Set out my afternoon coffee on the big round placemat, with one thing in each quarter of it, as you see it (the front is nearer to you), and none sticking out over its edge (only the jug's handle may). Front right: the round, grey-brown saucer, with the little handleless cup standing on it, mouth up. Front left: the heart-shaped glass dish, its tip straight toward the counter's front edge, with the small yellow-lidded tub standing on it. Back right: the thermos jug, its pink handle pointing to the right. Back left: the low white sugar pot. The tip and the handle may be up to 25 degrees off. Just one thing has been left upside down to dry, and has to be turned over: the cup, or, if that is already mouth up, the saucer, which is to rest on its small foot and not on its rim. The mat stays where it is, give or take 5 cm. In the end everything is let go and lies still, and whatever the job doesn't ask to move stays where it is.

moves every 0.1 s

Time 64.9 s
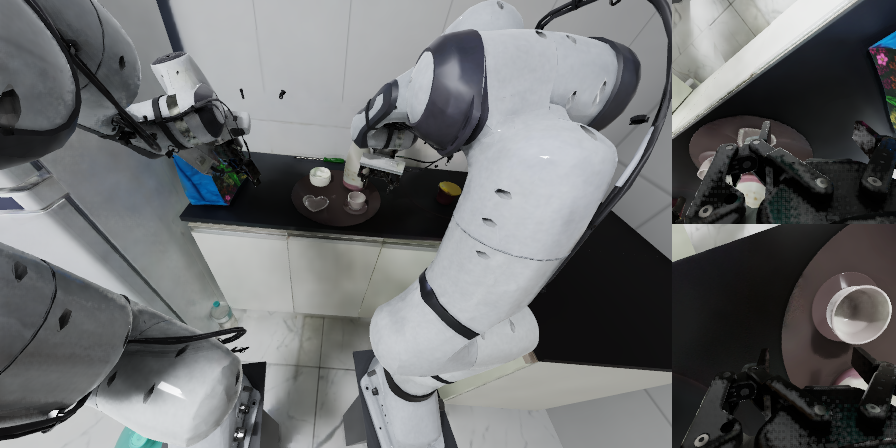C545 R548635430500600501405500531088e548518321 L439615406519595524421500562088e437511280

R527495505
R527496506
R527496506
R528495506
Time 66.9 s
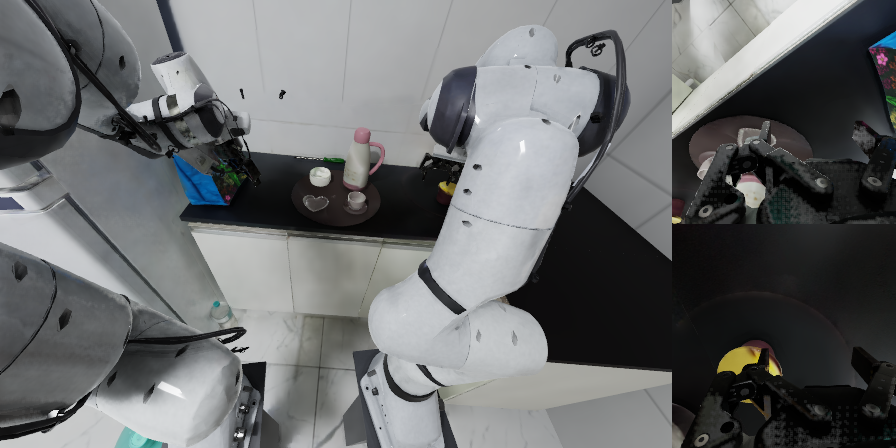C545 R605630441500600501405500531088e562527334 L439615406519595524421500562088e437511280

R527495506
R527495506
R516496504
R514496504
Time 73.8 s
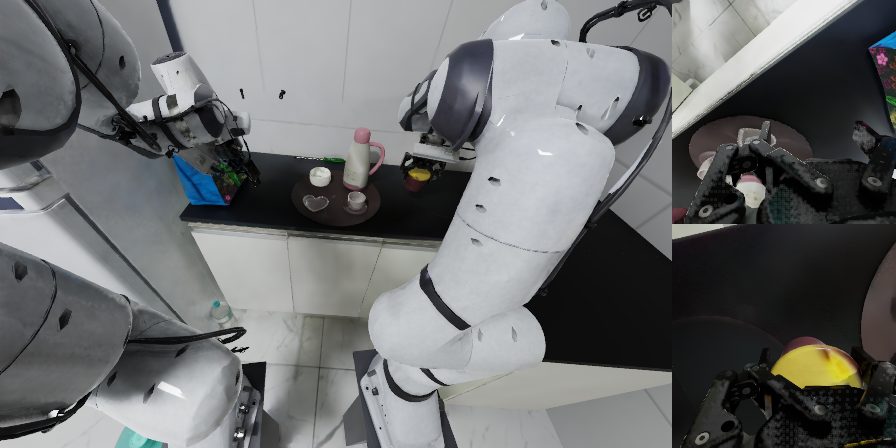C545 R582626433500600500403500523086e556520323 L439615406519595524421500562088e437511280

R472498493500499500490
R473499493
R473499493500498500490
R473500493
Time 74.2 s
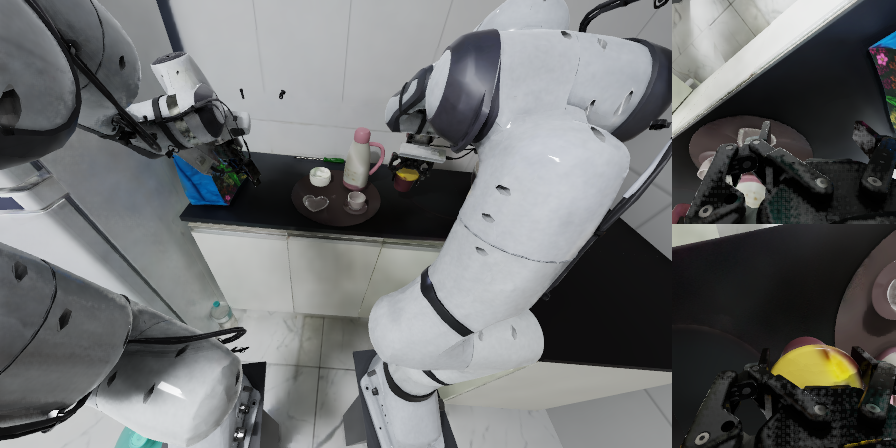C545 R570626431500600500402500520086e553518320 L439615406519595524421500562088e437511280

R472500493
R473500493500499500490
R473500493
R473500493500498500490
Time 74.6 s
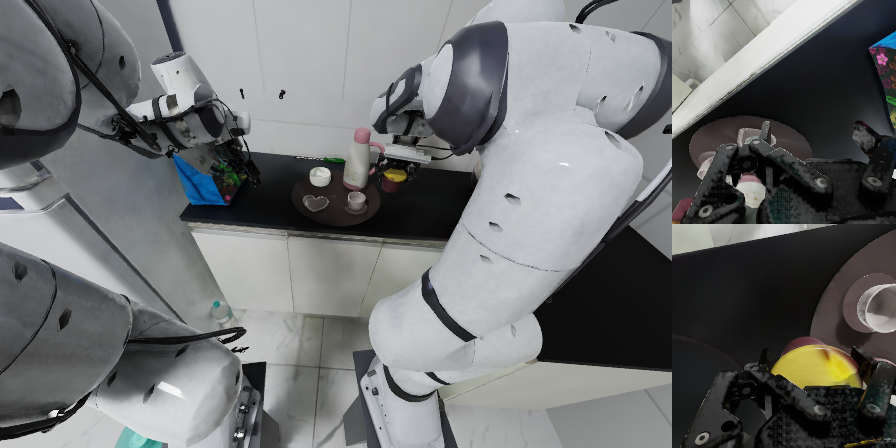C545 R558626428500600500402500519086e551516317 L439615406519595524421500562088e437511280

R473500493
R473499494
R473499494500499500490
R473500493500498500490
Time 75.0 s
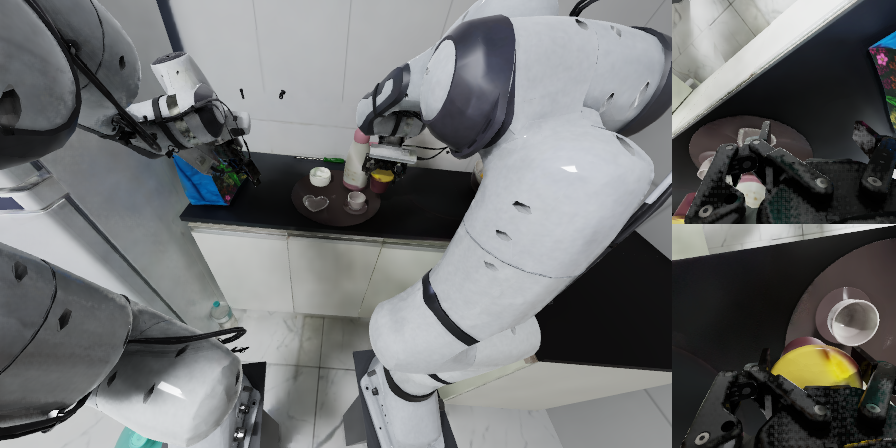C545 R547626426500600500401500516086e549516315 L439615406519595524421500562088e437511280

R473500493
R473500493500499500490
R472500494
R472500495500498500490
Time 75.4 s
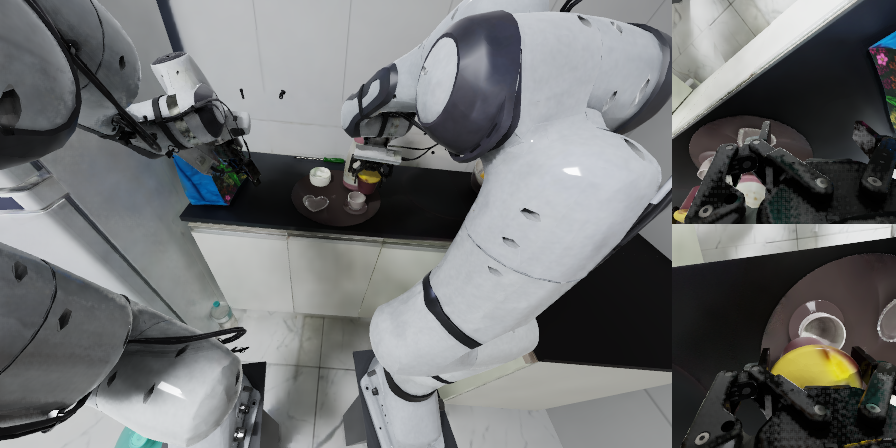C545 R535626424500600500401500514086e547515313 L439615406519595524421500562088e437511280

R473500496
R473500496
R473500496500499500490
R472500497
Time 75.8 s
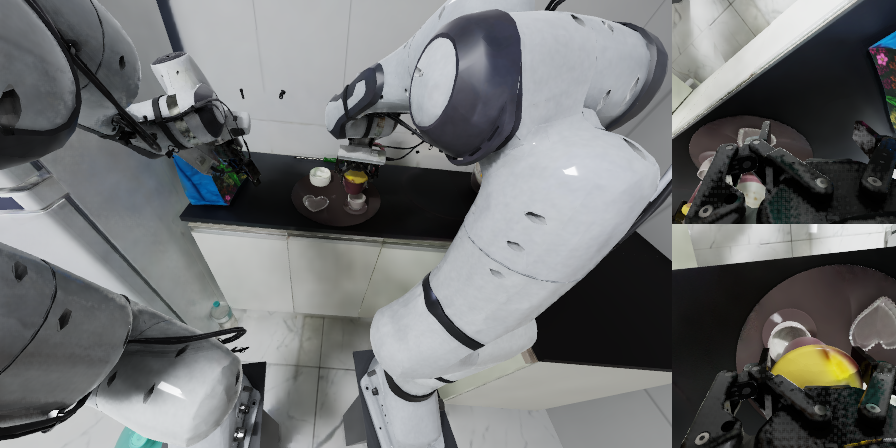C545 R523626422500600500401500512086e545515313 L439615406519595524421500562088e437511280

R472500499500498500490
R472501501
R472503501
R472504500500499500490
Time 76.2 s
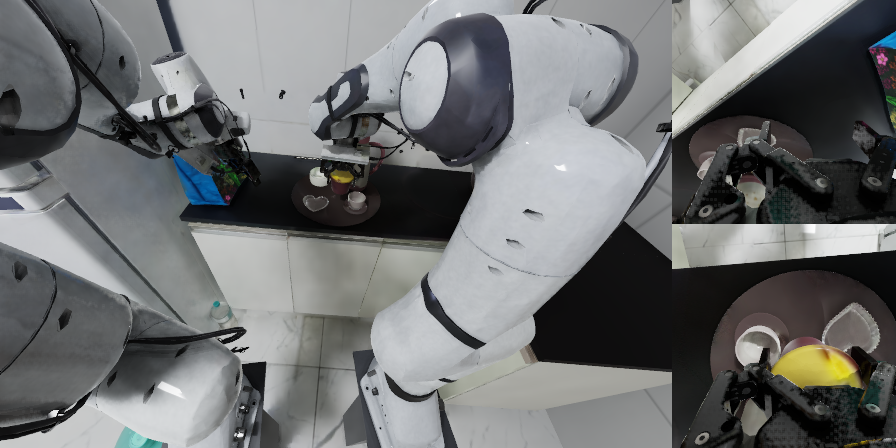C545 R511626422500600500400500510086e542516315 L439615406519595524421500562088e437511280

R473506500500498500490
R473508500
R475512501499499500490
R475514501500498500490
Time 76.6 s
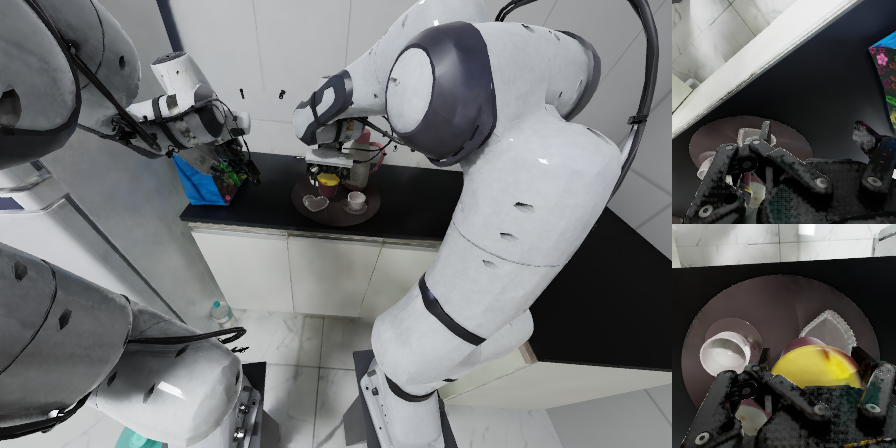C545 R501629421500600500400500508086e539517317 L439615406519595524421500562088e437511280

R476515502
R479515501
R487510501499499500490
R493510502
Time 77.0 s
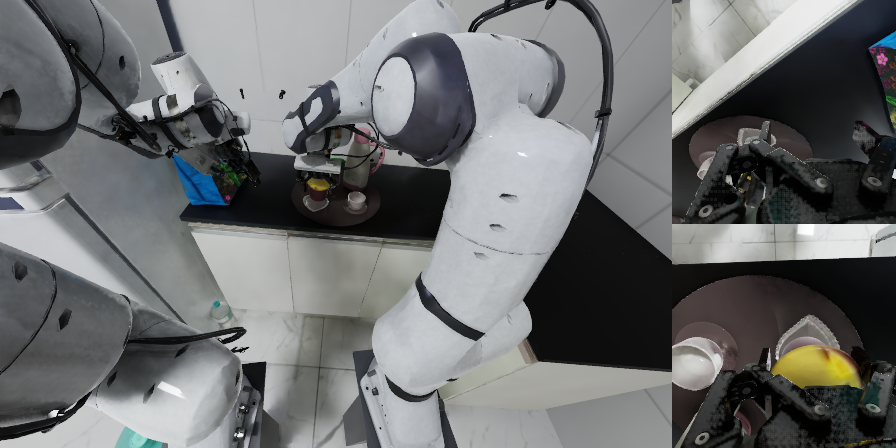C545 R492635421500600500400500506086e536520322 L439615406519595524421500562088e437511280

R495510501
R494512500
R494510501
R497507501
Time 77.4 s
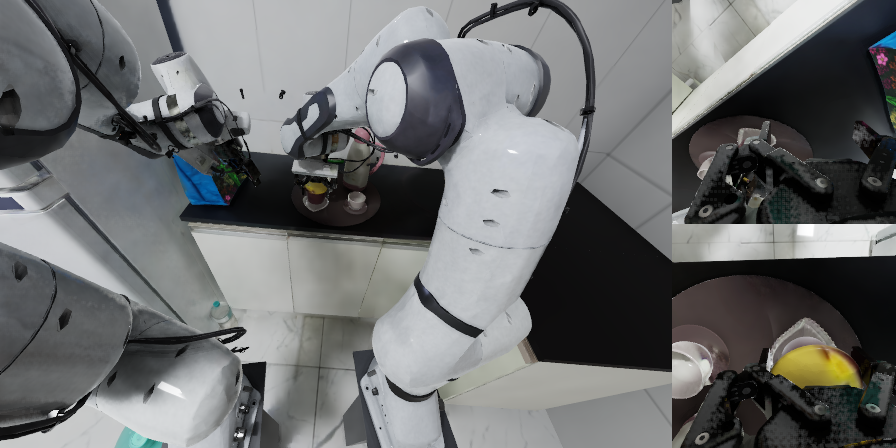C545 R490639421500600500400500506086e535521324 L439615406519595524421500562088e437511280

R498506501
R499507501
R500508501
R500507500
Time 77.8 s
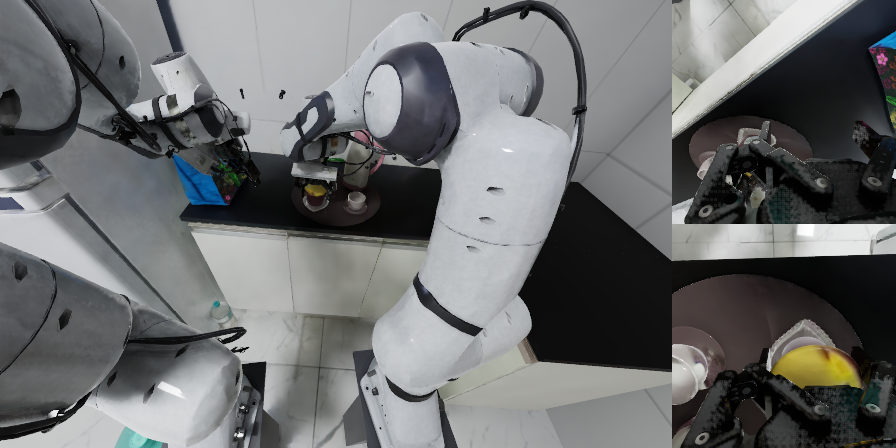C545 R490642421500600499400500505086e535522325 L439615406519595524421500562088e437511280

R500504500
hold
hold
hold
R500500500500500500514
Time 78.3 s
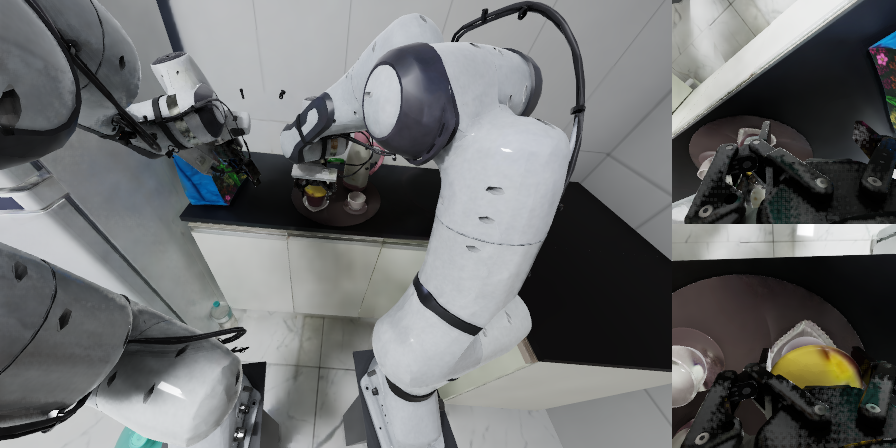C545 R490643421500600500400500506086e535522325 L439615406519595524421500562088e437511280

hold
R500501498
R500501497
R500495489
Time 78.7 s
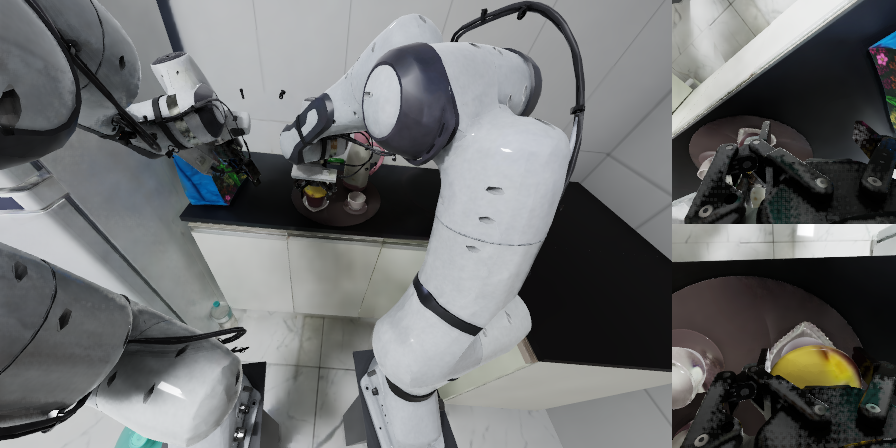C545 R489643420500600500400500505088e535522324 L439615406519595524421500562088e437511280

R500488483
R505469483501499500500
R509455488502499500500
R519464492504498500500
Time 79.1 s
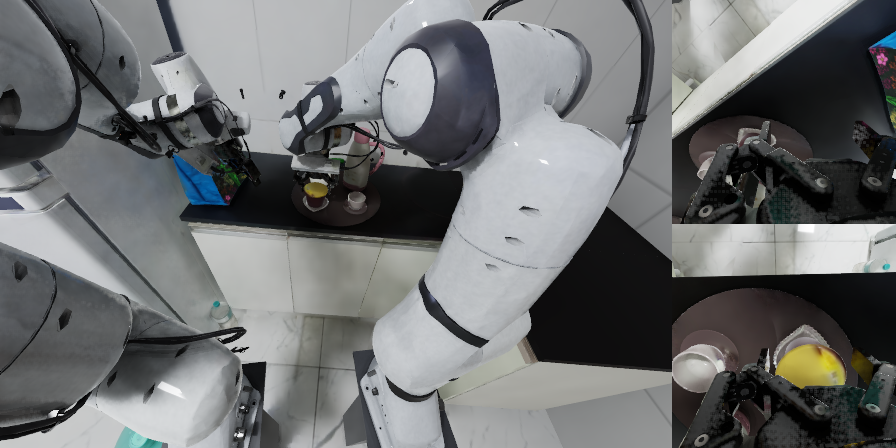C545 R492629416500600503400500504088e538517315 L439615406519595524421500562088e437511280

R526483492505497500500
R529498494505496501500
R527494496506496501500
R526490494506496501500
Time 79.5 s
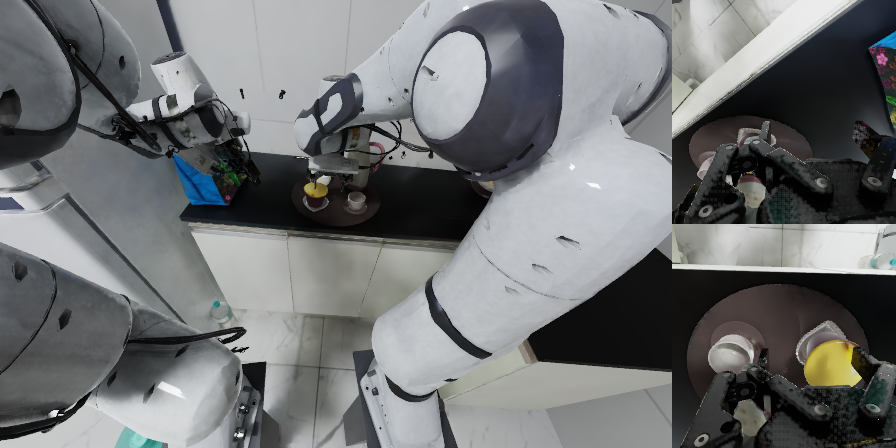C545 R503625414499599511400499499088e543513305 L439615406519595524421500562088e437511280

R526492493506496501500
R527493494506497501500
R526492495506497500500
R526492494506496500500
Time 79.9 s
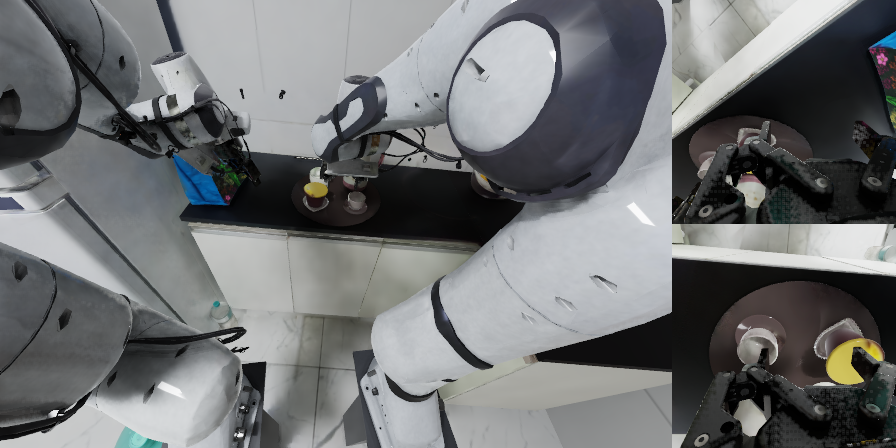C545 R512622412498598519400499495088e547511296 L439615406519595524421500562088e437511280

R526492494505496501500
R528493494505497501500
R526492494506497501500
R525492494506496501500
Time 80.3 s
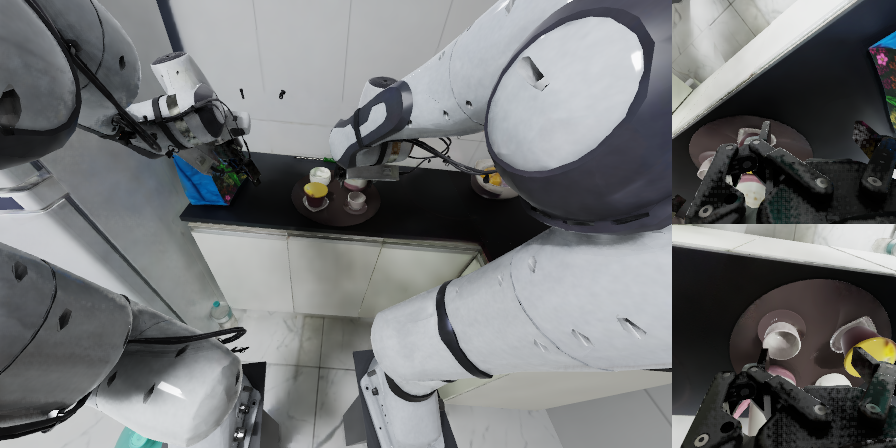C545 R525618410496596528401499489088e551510286 L439615406519595524421500562088e437511280

R526492494506496501500
R527493494506496501500
R526493494506496501500
R515496495503498500500
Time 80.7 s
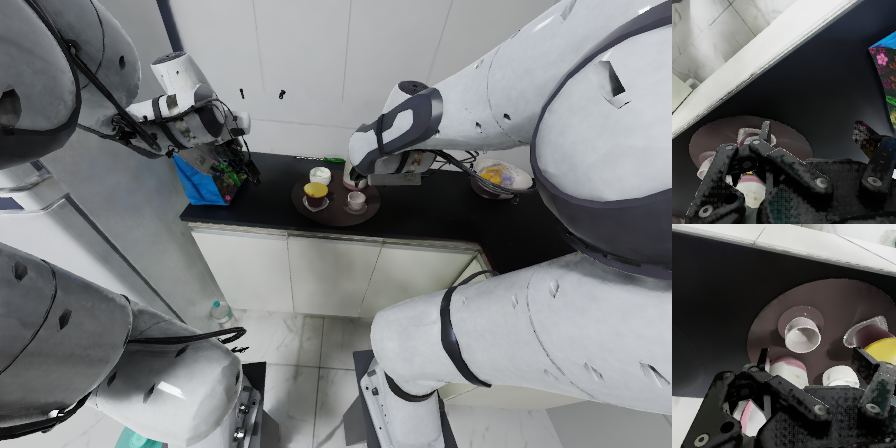C545 R535615408493593535401499484088e555511278 L439615406519595524421500562088e437511280

R512496497503499500500
R513496498503498500500
R519495496504498500500
R510497496
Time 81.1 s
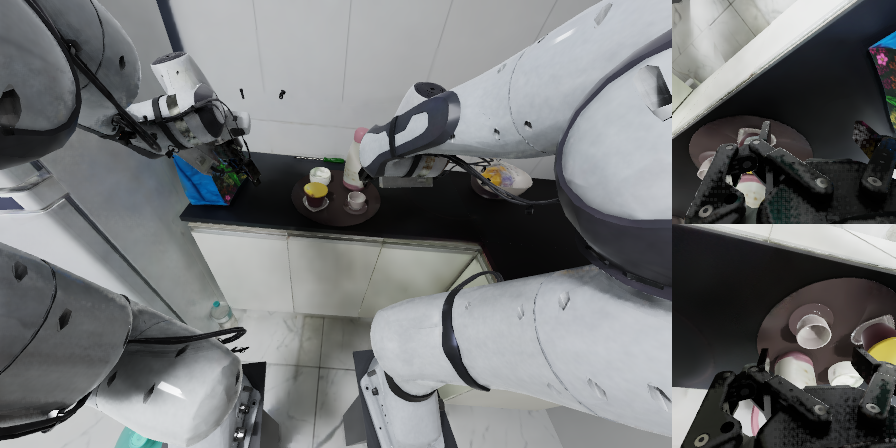C545 R541613408493592539402500482088e556511274 L439615406519595524421500562088e437511280

R505498497501498501500
R507499498501498501500
R509498498502499501500
R506498497
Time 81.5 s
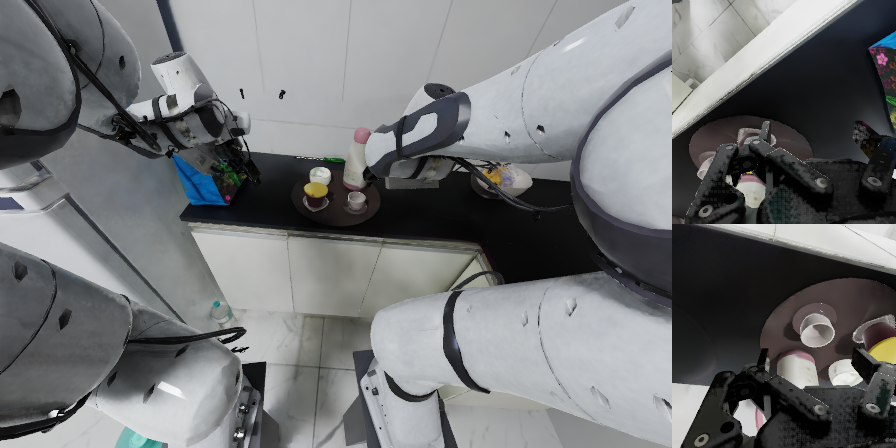C545 R543612407492591541402499481088e558512272 L439615406519595524421500562088e437511280

R506498498502499500500
R508498498
R508498497502499500500
R504499498
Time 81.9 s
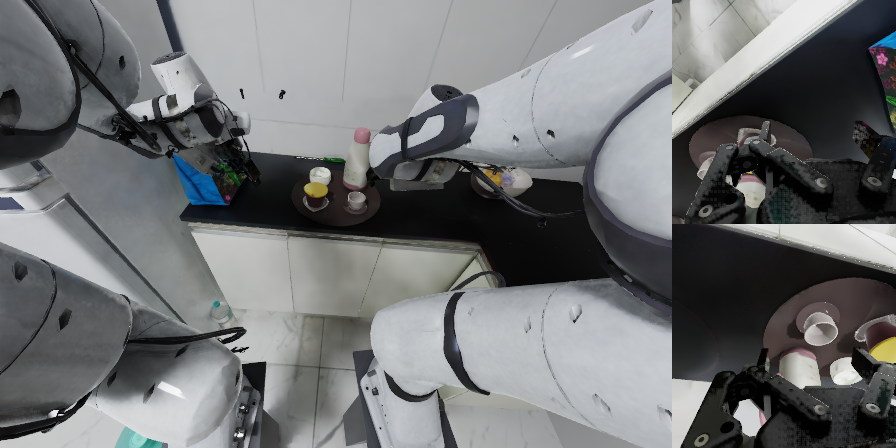C545 R546611407491590543402500480088e558512270 L439615406519595524421500562088e437511280

R502500499
hold
hold
hold
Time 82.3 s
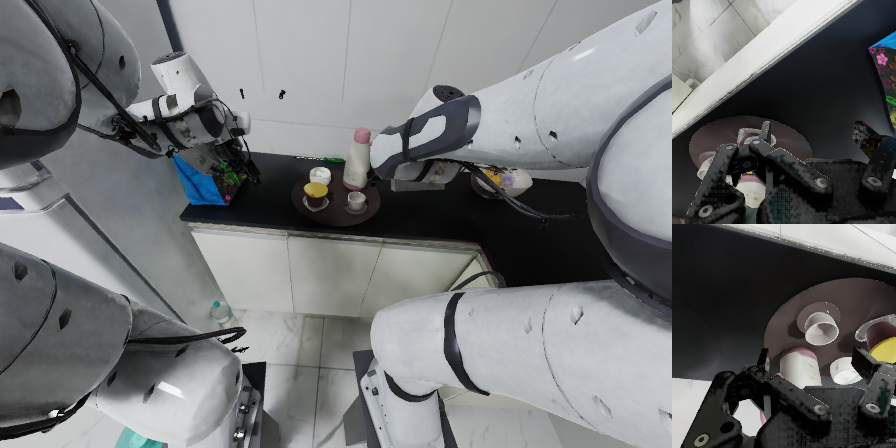C545 R546611407491590543402500480088e559512270 L439615406519595524421500562088e437511280

hold
hold
hold
hold
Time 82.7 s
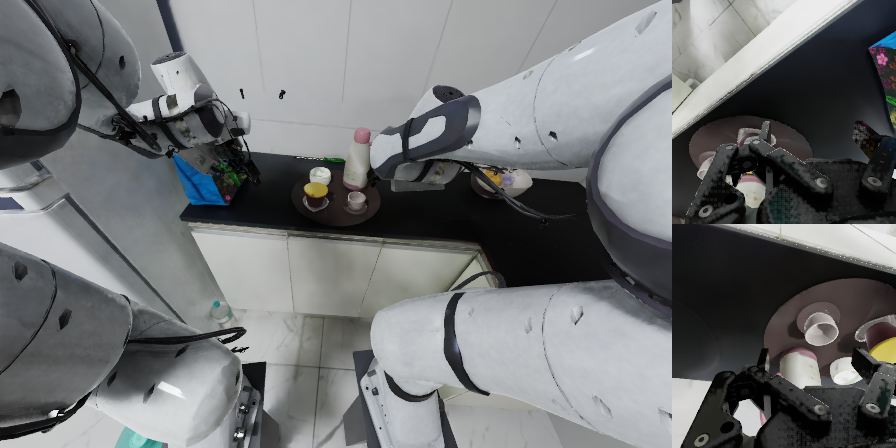C545 R546611406491590543402500480088e559512270 L439615406519595524421500562088e437511280

hold
hold
hold
hold
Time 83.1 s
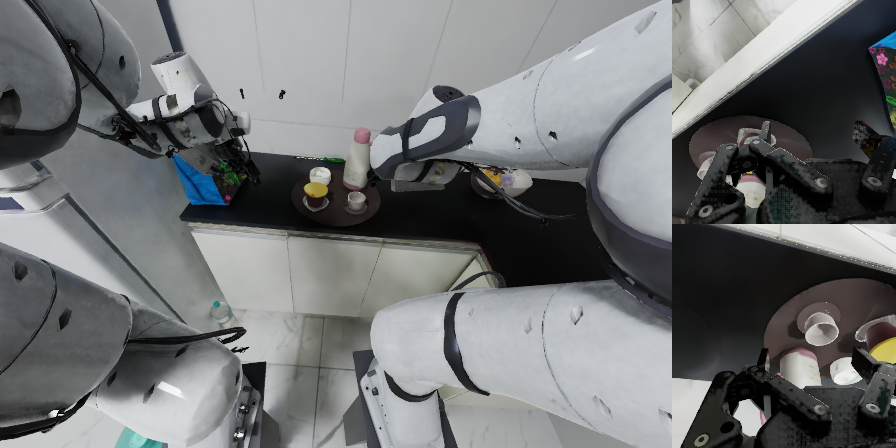C545 R546611406491590543402500480088e559512270 L439615406519595524421500562088e437511280

done
